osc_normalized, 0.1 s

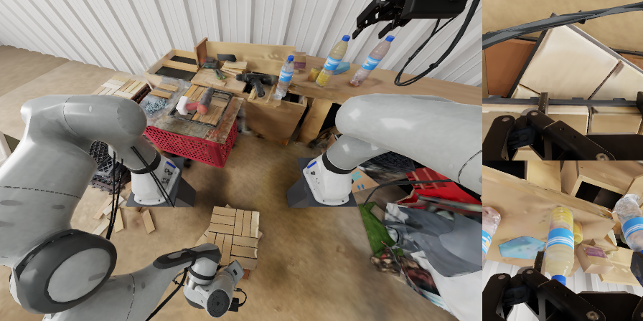R 348 -438 780, 46 1 -89, -1 100 0, 88. L -414 70 61, 11 -1 -99, 11 99 1, 88. Camera -261 1 987, 48 0 -88, 0 -100 0

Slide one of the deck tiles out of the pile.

[0.000, 0.000, 0.000, 0.000, 0.000, 0.000, -1.00, 0.086, 0.000, -0.001, -0.007, -0.001, -0.006, -1.00]
